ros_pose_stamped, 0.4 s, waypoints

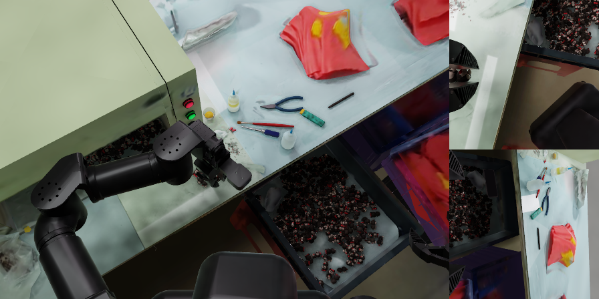R 261 -436 201, 76 31 -58, 39 -92 2, 94. L 409 55 52, -9 -8 -99, -72 70 0, 16. Camera 51 16 1142, 38 2 -92, 1 -100 -2
right_pose: {position: {x: 0.2613, y: -0.4363, z: 0.2007}, orientation: {x: -0.870, y: -0.179, z: -0.453, w: 0.083}}
right_gripper: {position: 0.0944}
left_pose: {position: {x: 0.4088, y: 0.0553, z: 0.0517}, orientation: {x: 0.390, y: -0.919, z: 0.022, w: 0.057}}
left_gripper: {position: 0.0158}

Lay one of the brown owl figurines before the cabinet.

left_pose: {position: {x: 0.3711, y: 0.2012, z: 0.0487}, orientation: {x: 0.306, y: -0.951, z: -0.003, w: 0.046}}
left_gripper: {position: 0.0098}
